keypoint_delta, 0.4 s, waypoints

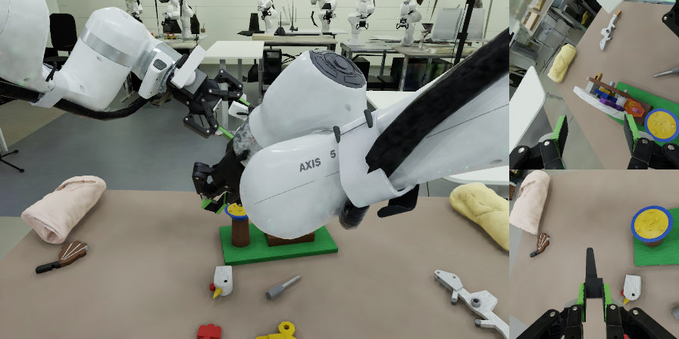R -73 337 537, -47 75 46, 88 43 19, 22. L -25 246 696, 83 53 -20, -53 63 -57, 70. Camera 541, 0 45 89, 100 0 0

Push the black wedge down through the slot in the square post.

R570449545504509480461497458 L500500500498503497502498503
